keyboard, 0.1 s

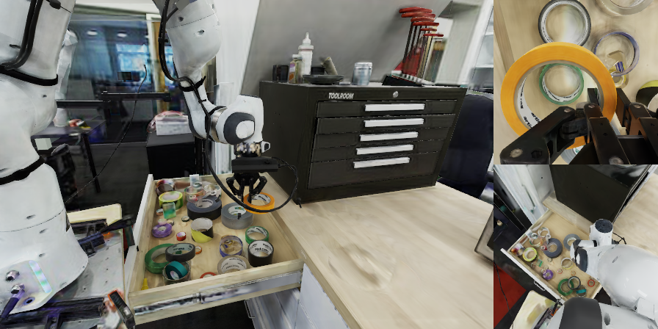R 4 406 707, -1 100 1, -99 -1 -15, 18. Camera 448, 1 36 93, 100 -2 0

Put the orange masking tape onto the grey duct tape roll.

> a11 f6 w22 x18
